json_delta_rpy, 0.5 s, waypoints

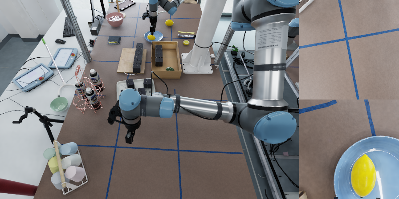R 395 -328 101, -1 1 -100, -27 -96 -1, 59. L 468 798 255, 4 -3 -100, -20 -98 2, 88. Camera 373 1117 1008, 2 -57 -82, -100 -4 0

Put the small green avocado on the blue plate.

{"right": {"position": {"x": -67.0, "y": 179.8, "z": 22.6}, "rotation": {"roll": 8.2, "pitch": 7.8, "yaw": -1.9}, "grip": 0.86}}
